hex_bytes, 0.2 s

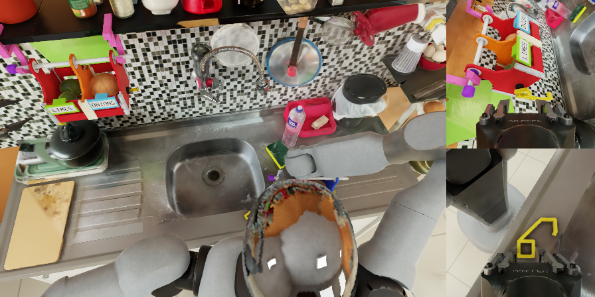R 163 1008 359, -26 94 -23, -64 1 77, 32. L -498 537 465, 49 39 77, 9 86 -50, 49. Camera 1127, 0 84 55, 100 0 0

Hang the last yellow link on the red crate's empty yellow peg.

88A88267A7C87AB76CCCA800800800800800800842
